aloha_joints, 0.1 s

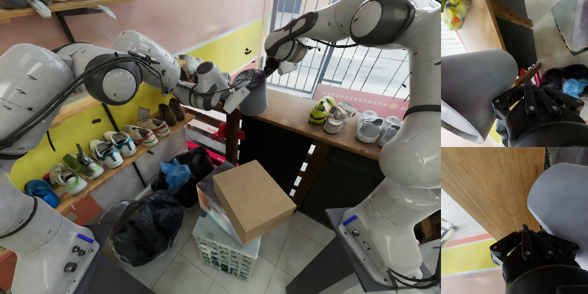R joints 2 41 13 -85 13 148 -38, 787 -277 156, 33 32 -89, -61 79 6, 0. L joints -45 53 2 -81 -8 170 -70, 627 -117 81, 41 -41 -81, -40 72 -57, 0. Camera -235 0 624, 73 -3 -69, -6 -100 -2
[-0.784, 0.926, 0.028, -1.418, -0.145, 2.970, -1.215, 0.00, 0.028, 0.712, 0.220, -1.491, 0.224, 2.576, -0.664, 0.00]

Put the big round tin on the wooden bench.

[-0.773, 1.089, 0.023, -1.107, -0.146, 2.915, -1.224, 0.00, 0.046, 0.827, 0.252, -1.328, 0.229, 2.471, -0.680, 0.00]
